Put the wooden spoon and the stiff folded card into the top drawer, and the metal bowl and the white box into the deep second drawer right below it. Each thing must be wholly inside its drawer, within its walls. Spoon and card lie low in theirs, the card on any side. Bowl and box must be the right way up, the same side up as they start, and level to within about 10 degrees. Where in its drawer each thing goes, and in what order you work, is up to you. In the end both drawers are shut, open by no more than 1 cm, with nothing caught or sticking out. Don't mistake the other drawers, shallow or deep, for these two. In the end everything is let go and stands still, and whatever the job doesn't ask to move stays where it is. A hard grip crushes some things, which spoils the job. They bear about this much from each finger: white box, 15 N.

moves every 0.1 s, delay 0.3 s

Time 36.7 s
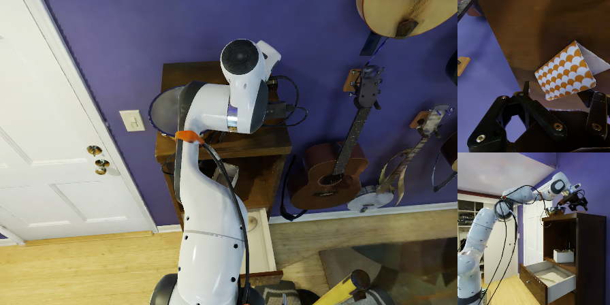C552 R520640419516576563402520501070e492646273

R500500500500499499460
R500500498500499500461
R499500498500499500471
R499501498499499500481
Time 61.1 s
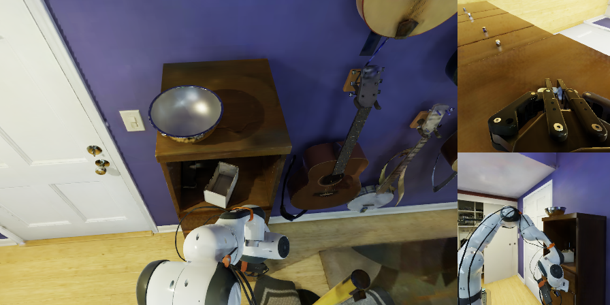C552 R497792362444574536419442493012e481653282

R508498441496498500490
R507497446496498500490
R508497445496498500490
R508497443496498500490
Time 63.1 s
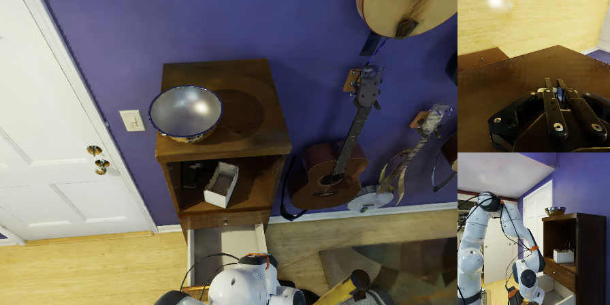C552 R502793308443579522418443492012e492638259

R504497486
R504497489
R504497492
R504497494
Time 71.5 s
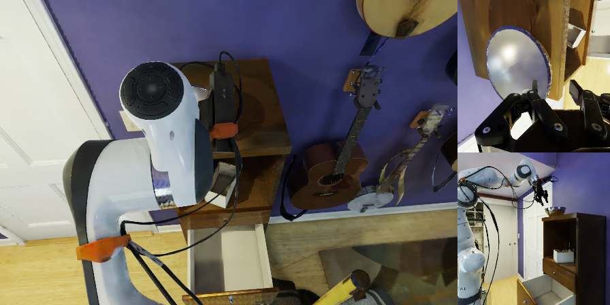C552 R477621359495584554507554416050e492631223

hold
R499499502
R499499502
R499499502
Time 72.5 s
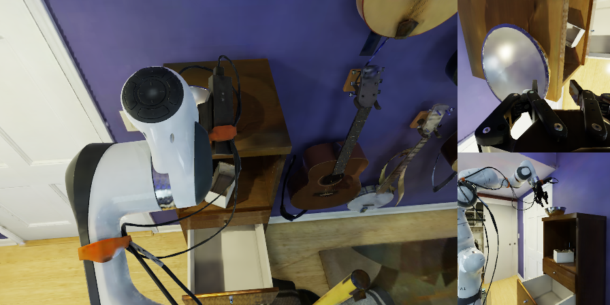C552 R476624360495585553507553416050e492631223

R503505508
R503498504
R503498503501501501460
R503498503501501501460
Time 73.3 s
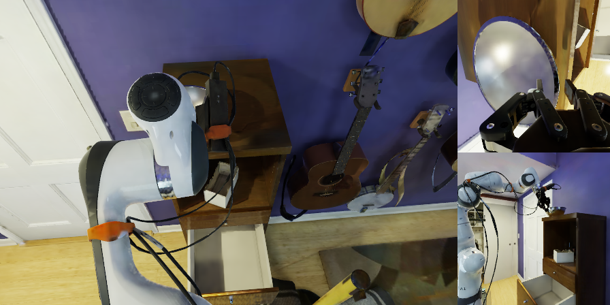C552 R474633367496585553508553415031e491631226

R499499501500500500490
R499499501500500500490
R499499501500500500490
hold
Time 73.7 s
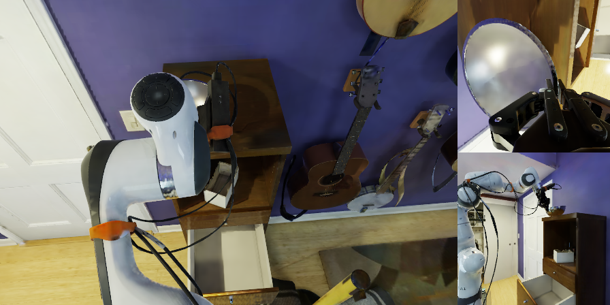C552 R475633367495585552507553415010e491631226

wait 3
R501487489498500500490
R502476478496500499490
R502466467494500499490
R502461463494500499490
R500471474495500499490
R499483486497499499490
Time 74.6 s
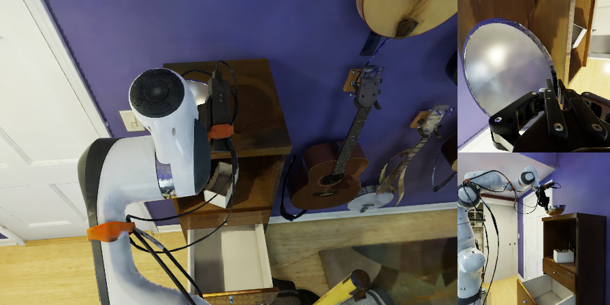C552 R475630364496586551507551414010e491631226

R498495497
R498501501
R499502501
hold
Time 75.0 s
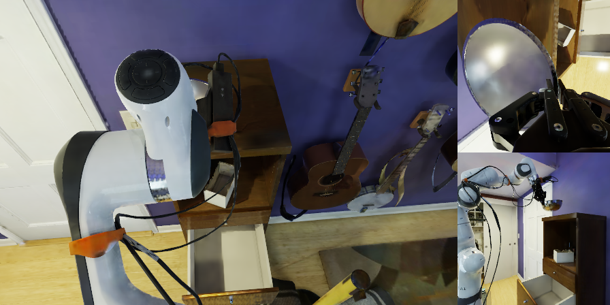C552 R476621356495588548507548412010e491631227

R500499499
R500498498
R500498499
R500499499
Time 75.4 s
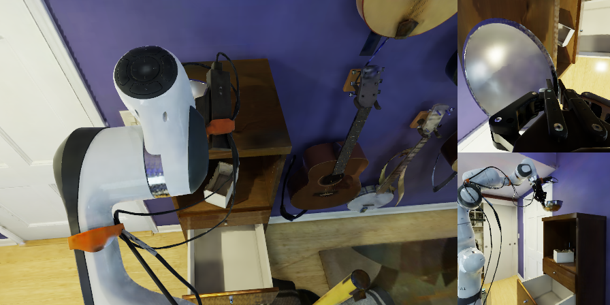C552 R476622356496588547507547412010e490631228

hold
hold
hold
R509500488499503500490
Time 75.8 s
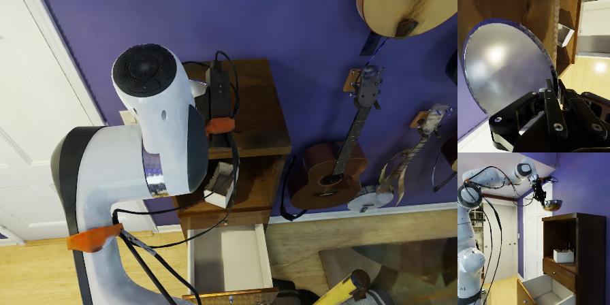C552 R476621356496588546508547412010e490631228

R517499475499506500490
R525498463499509500490
R525498466499509500490
R527500461499510500490
R528503459499512500490
R531504456499513499490
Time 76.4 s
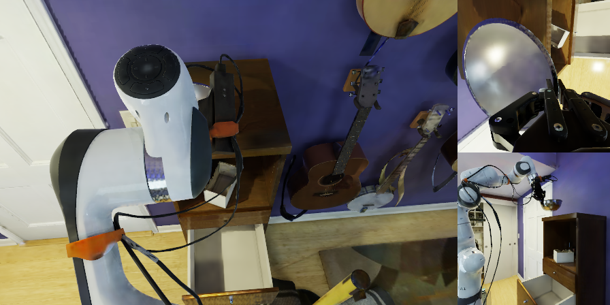C552 R478620351497589545506545411010e491631226

R525505464499511499490
R525507462499511499490
R525510461499512499490
R528513457498514499490
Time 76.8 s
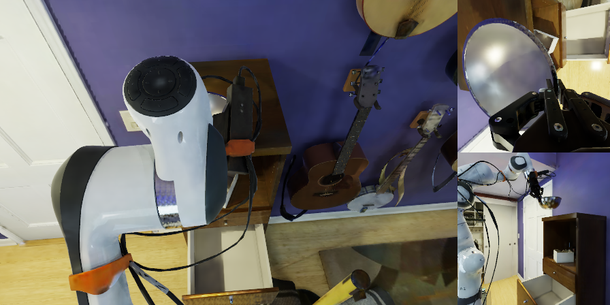C552 R487618340500590543498543410010e494632218

R523512464499512498490
R521520466499512498490
R520529468498512498490
R521538466497513499490
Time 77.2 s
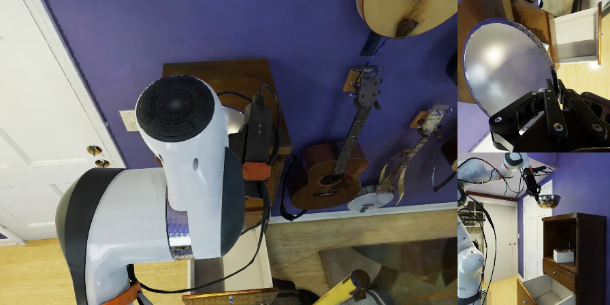C552 R492619331502591541491541409010e495633212

R517533473498511499490
R512538478498510498490
R509544483498509498490
R507551487498510498490
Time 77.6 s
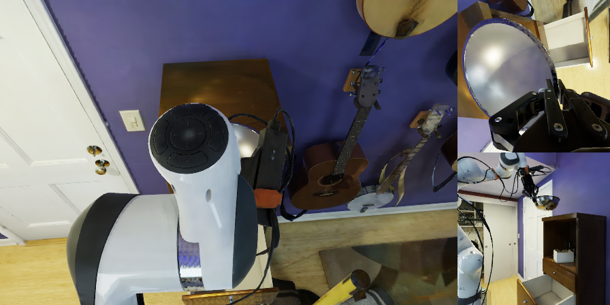C552 R498625323504593537483538409010e497635204

R506542492500508498490
R505543495501508498490
R504545496501508498490
R503550497501508498490
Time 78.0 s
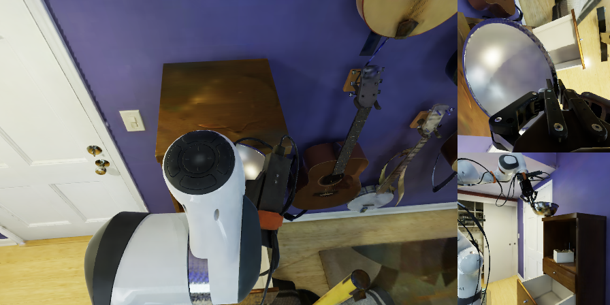C552 R499636319505595532478532408010e498637198

R504542497501507497490
R503543497501507497490
R503545496501507498490
R503550497501507498490
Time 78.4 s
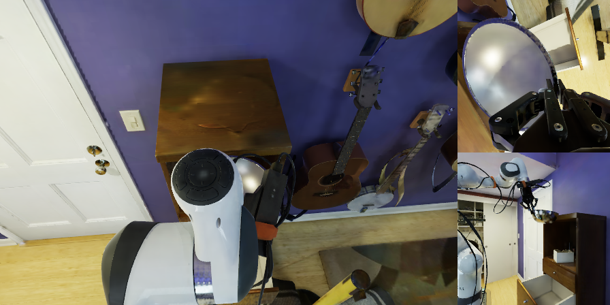C552 R499648319505596528474529408010e498638194

R504541496501506498490
R504543496501507498490
R504545496501507498490
R504550497501507498490
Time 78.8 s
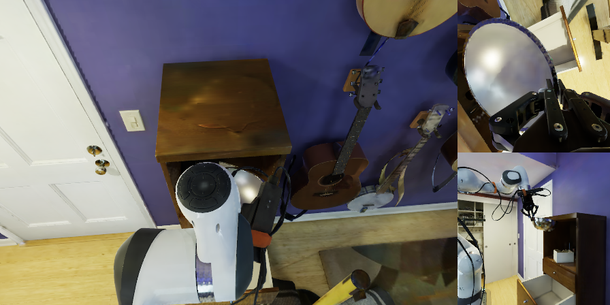C552 R499660319505597525471526408010e498640191

R504542497501506498490
R504543497501506498490
R504545497501507498490
R504550496501507499490
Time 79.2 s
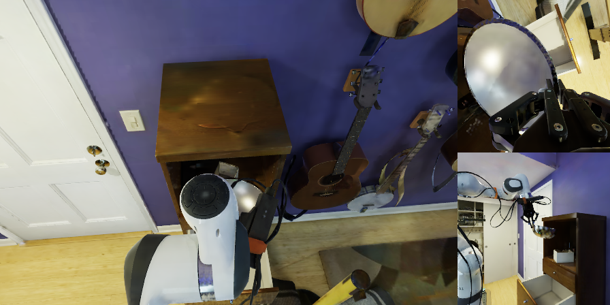C552 R498672319505597522467522408010e498640190

R504541496501506498490
R504543496501506499490
R504544496501506499490
R504550496501507499490
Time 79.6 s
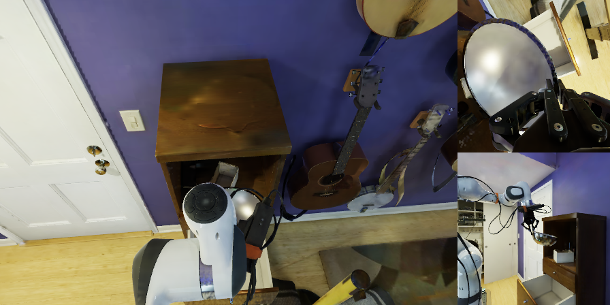C552 R498684319505598519464519409010e497641189

R505542496501506499490
R504543497500506498490
R504545498500506498490
R504551499500506499490
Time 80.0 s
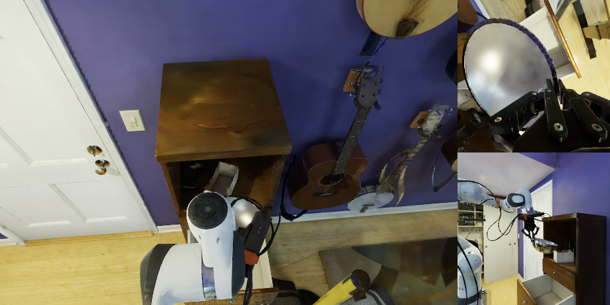C552 R497695319505599516461517409010e497641189

R505543499500506498490
R505545499499506498490
R505546499499506498490
R505551499499506499490
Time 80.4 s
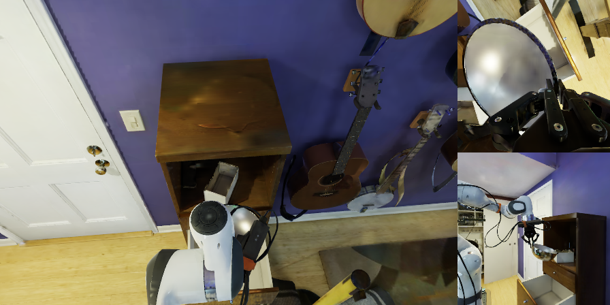C552 R497707319504599514458514410010e497640190

R505543499500505498490
R505544499500505498490
R504546499500505498490
R504551498500505498490
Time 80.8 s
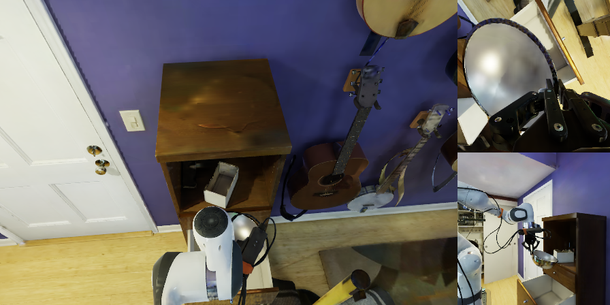C552 R497719319504599510455511411010e496639193

R505543498500504498490
R505544498500503498490
R506546498501503497490
R505551498502503497490
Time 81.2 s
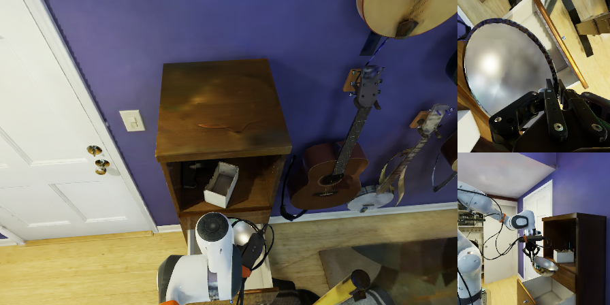C552 R496731320503600508452509412010e495637198

R505542497501502497490
R504544496501502498490
R505545497502502498490
R505550498502502498490
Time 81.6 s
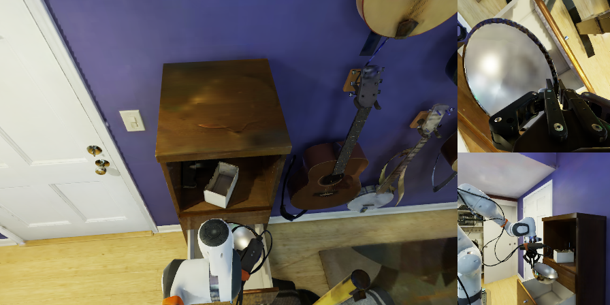C552 R496743321503600508451508413010e495634204

R504542496501502497490
R503544498501501497490
R502545502501501497490
R502550504
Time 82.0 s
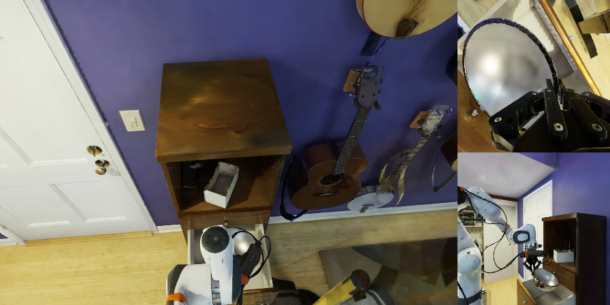C552 R497755321503600508451508413010e494632212

R502553506
R501554509
R499552511
R498550516502501499490
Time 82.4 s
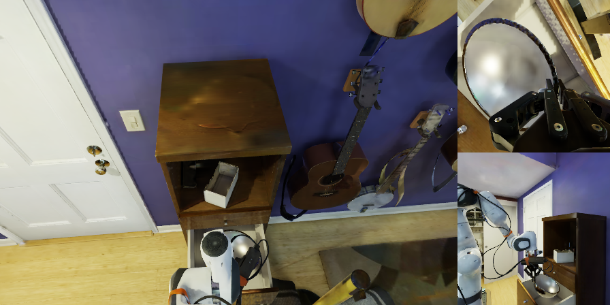C552 R497766323504600508451509413010e492631225

R496548522503502498490
R495545523504502498490
R495542527505502497490
R495540530506501497490
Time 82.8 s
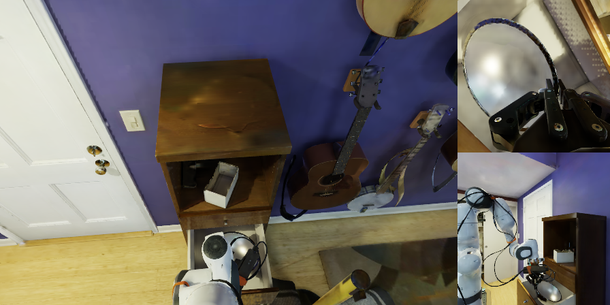C552 R498780328506599509452511413010e489633243

R496535529507501496490
R496533529508501496490
R496530527508501496490
R495527524507501497490
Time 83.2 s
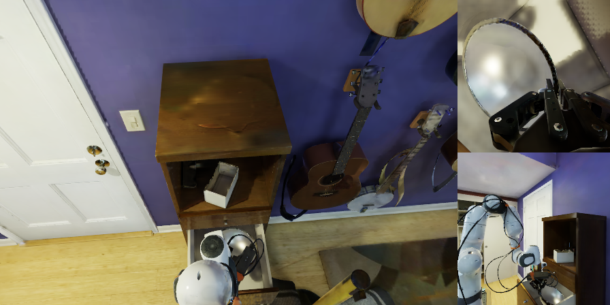C552 R497793338509599515451517414010e484639262

R495523520506500497490
R496515512504501499490
R497513506503501499490
R497512502503501500490
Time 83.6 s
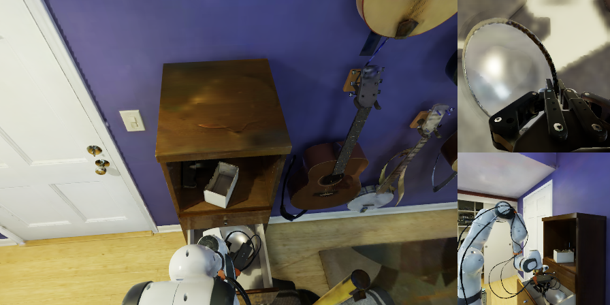C552 R497801346513597521452525416010e478646273

R496511499503501501490
R495511498503501501490
R495511497
R494510497
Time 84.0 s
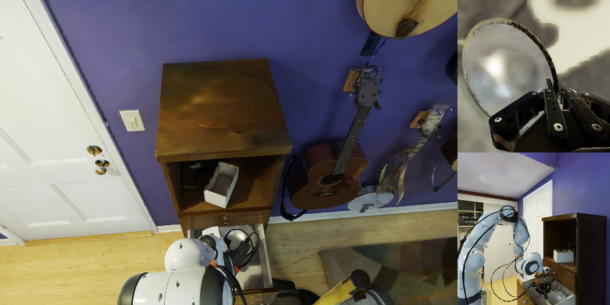C552 R498805349515596523453527416010e475651278

R494510497
R494508497502502501490
R493505496502502502490
R493502496502502502490
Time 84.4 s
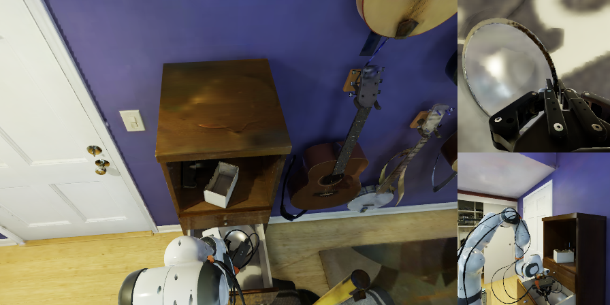C552 R498808350516596524454528416010e474654281

R494501495502502502490
R494501495502502502490
R494501495
R494501495
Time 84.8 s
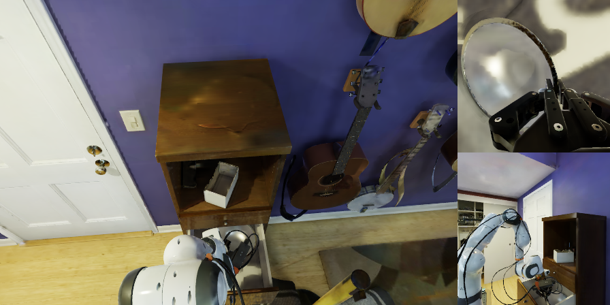C552 R498809351516596524454529416010e473655283

R496500494
R497499494
R498499495
R500499496
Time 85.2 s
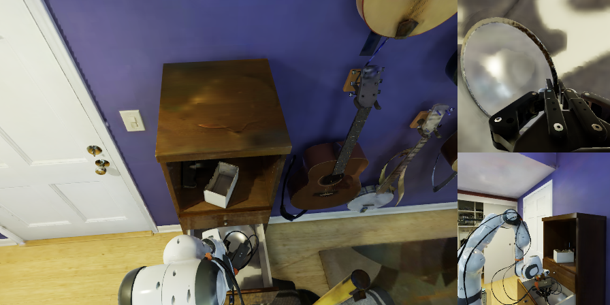C552 R497810351515596526452530417010e473655283

R500498496
R500498497
R500498497
R500498497
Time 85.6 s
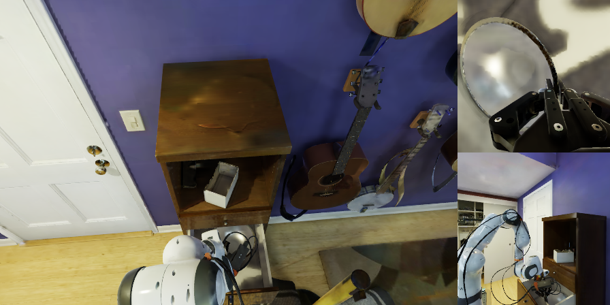C552 R496810350515595526452530418010e473656283

R500498497
R500498498
R500498499
hold
R501498501
R501498502
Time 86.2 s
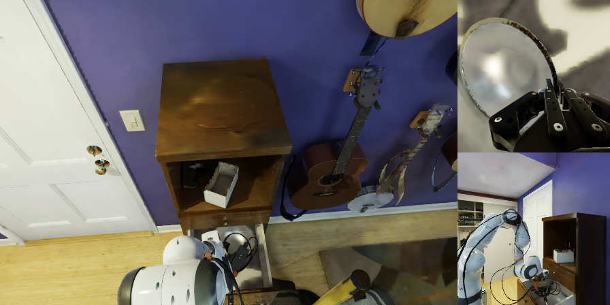C552 R496810349514596525452529417010e473655283

R501498502
R501499502500500500523
R500499502500500500523
R500500502500500500523
R501501501499500500514
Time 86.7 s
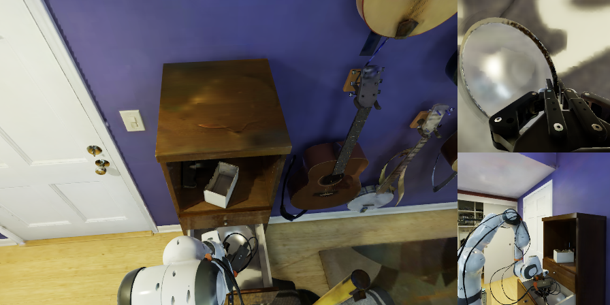C552 R496810349514596525452529417010e473655283

R501502500
R501502500
R501502501
R500502502
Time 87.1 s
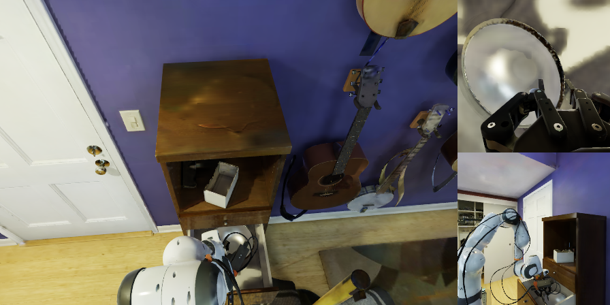C552 R496809349514596525452529417033e473654282

R500502502
R500502502
R499502501
R499502500
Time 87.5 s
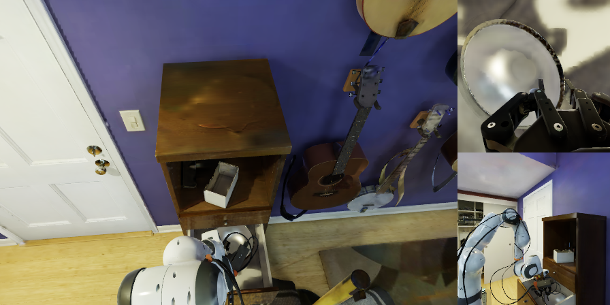C552 R496809349515596525452529417033e473654282

R498480497
R498459494
R497438493501498499500
R496423490502497499500
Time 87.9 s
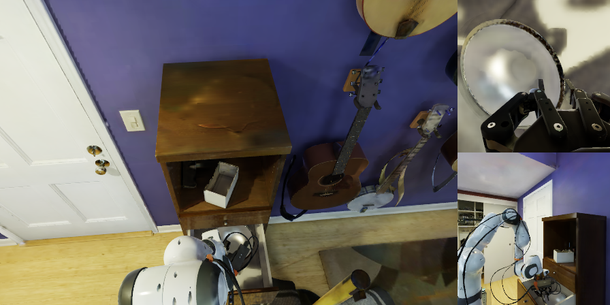C552 R497809349514596525452529417033e474653281

R492418486502496499500
R489419483502495499500
R487434481502496500500
R485449481501497502500
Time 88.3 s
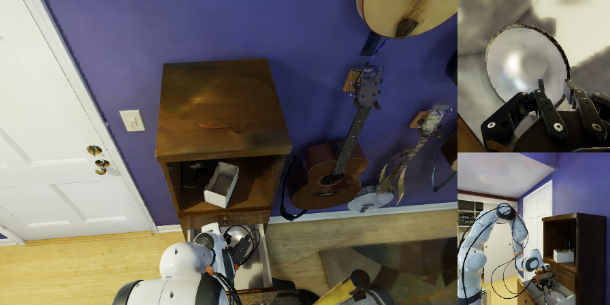C552 R498794352517595527453532418033e475646271

R485460483501498503500
R486464486501498504500
R486454490502498503500
R486441493503497503500
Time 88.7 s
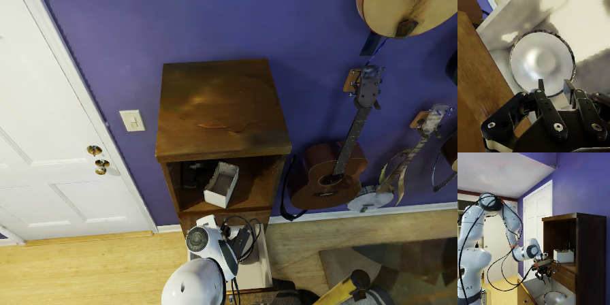C552 R498774351521593530459536416033e482635251

R486430495504496502500
R486424495505495502500
R487423496504494502500
R487425496504493501500
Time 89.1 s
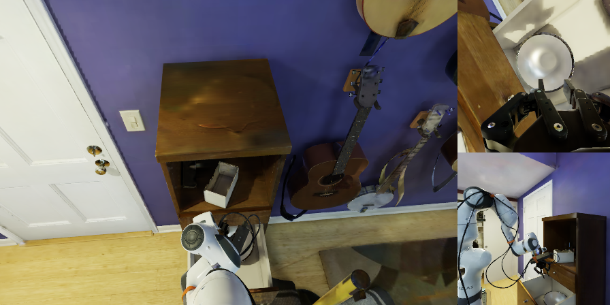C552 R498761349522592531461538416033e499633238

R485430505503493501500
R483436513501493501500
R479446527499494502500
R476454538498494501500
